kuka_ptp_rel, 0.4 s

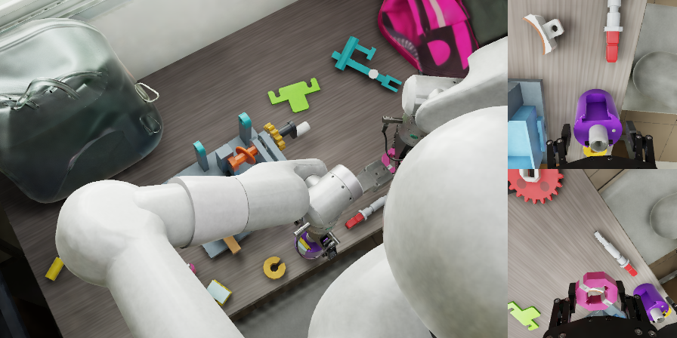R joints 96 59 -132 -125 -81 -55 23, 243 -219 147, -2 1 -100, -81 59 2, 49. L joints -74 4 121 -98 -106 54 34, 217 -30 68, 0 0 -100, -99 -14 0, 70. Camera 52 198 1220, 27 -16 -95, -51 -86 0

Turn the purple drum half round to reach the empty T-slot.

R: GRIP(5.8)
L: PTP_REL {A1 -0.34, A2 -1.47, A3 2.42, A4 1.68, A5 0.91, A6 -2.23, A7 -2.11}
L: GRIP(70.5)
